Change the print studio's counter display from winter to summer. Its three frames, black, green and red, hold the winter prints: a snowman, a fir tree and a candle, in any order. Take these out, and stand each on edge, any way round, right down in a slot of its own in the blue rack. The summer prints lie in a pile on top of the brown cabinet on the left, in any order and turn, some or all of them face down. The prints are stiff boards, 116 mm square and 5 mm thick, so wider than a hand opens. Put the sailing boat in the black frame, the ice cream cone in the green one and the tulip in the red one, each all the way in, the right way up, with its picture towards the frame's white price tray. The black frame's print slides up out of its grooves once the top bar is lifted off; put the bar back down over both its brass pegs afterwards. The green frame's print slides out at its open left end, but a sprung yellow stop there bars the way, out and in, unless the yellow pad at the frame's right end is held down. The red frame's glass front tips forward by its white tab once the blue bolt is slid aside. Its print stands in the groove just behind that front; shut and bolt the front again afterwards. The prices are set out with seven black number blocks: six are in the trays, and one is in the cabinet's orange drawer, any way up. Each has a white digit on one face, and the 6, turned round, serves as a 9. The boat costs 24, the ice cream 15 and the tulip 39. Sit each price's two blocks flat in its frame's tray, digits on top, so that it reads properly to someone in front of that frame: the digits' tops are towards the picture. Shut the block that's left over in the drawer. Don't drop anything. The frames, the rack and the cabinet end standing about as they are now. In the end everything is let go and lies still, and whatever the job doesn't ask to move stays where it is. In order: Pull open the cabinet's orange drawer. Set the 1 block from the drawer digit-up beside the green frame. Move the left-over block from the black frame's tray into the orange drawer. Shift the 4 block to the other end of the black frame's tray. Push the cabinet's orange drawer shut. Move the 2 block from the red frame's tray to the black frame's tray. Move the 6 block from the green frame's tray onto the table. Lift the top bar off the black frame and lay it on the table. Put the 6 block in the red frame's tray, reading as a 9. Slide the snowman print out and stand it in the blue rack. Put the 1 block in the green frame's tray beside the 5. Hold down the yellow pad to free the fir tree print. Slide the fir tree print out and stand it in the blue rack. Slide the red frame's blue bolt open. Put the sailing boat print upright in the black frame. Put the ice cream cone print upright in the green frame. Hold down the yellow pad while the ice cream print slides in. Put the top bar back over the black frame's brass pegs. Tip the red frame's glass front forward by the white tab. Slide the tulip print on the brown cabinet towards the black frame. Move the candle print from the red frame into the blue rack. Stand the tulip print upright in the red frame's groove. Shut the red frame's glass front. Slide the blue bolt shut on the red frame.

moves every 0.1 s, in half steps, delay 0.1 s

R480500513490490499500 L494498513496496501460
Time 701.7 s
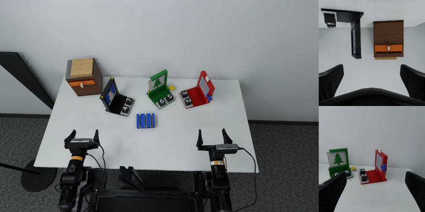C562 R565695323494505600600497506100 L416705325496528596400500496100

R461500526481480497500 L489498524492494499460
R425496552469464495500 L479494550490488498460
R396488572463454493500 L472486571487486496468
R374484588461452494500 L464476598491484493481
